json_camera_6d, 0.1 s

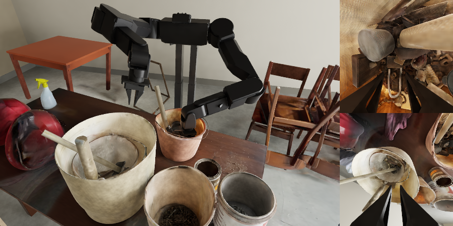R -144 -42 816, -22 89 41, 96 11 27, 18. L 81 154 1080, -4 89 45, -23 -45 86, 48. Camera 798, 0 -83 -56
{"right": {"position": [-0.144, -0.042, 0.816], "rotation": [-0.193, -0.448, 0.873, 0.957, 0.110, 0.268], "gripper": 0.018}, "left": {"position": [0.081, 0.154, 1.080], "rotation": [-0.971, 0.067, -0.229, -0.234, -0.448, 0.863], "gripper": 0.048}}

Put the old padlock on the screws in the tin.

{"right": {"position": [-0.144, -0.042, 0.816], "rotation": [-0.193, -0.448, 0.873, 0.957, 0.109, 0.268], "gripper": 0.019}, "left": {"position": [0.084, 0.162, 1.085], "rotation": [-0.973, 0.079, -0.216, -0.229, -0.445, 0.866], "gripper": 0.049}}
